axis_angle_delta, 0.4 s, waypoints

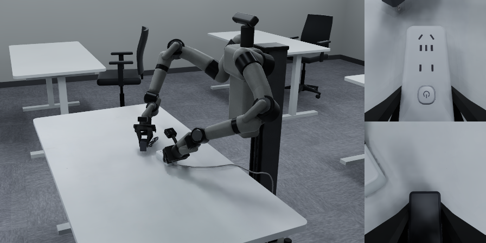R 456 -78 42, 27 67 -70, 93 -37 0, 30. L 375 68 23, 16 -73 -66, -98 -22 1, 50. Camera 885 1715 826, -31 -89 -34, -95 33 0

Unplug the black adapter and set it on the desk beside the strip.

right position: 0.0 0.0 -0.1; rotation: -0.74 -0.05 -0.67 0.6; gripper: 6.6
left position: 0.1 0.0 0.1; gripper: 8.9
